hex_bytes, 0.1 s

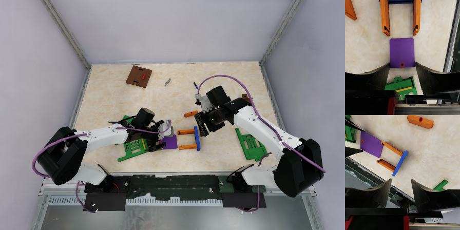R 134 745 326, -36 91 19, 82 21 53, 60. L -80 829 309, 66 74 6, 8 1 -100, 77. Camera 862, -2 88 48, 100 3 0

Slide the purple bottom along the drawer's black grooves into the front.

7E781480C87287275D4F77EF8018048037ED7F8412
